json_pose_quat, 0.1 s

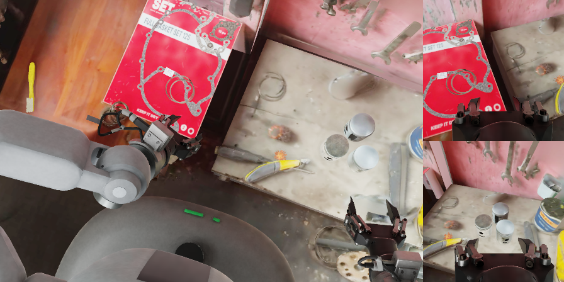R 326 -303 201, 67 18 -72, 25 -97 0, 71. L 362 99 142, 54 -18 -82, -32 -95 -1, 58. Camera 167 -20 1273, 16 6 -99, 33 -94 0
{"right": {"position": [0.326, -0.303, 0.201], "rotation": [0.048, -0.920, -0.116, -0.372], "gripper": 0.071}, "left": {"position": [0.362, 0.099, 0.142], "rotation": [0.045, 0.942, -0.158, 0.293], "gripper": 0.058}}

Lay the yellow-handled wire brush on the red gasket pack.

{"right": {"gripper": 0.072}, "left": {"position": [0.351, 0.133, 0.143], "rotation": [0.035, 0.948, -0.125, 0.290], "gripper": 0.053}}
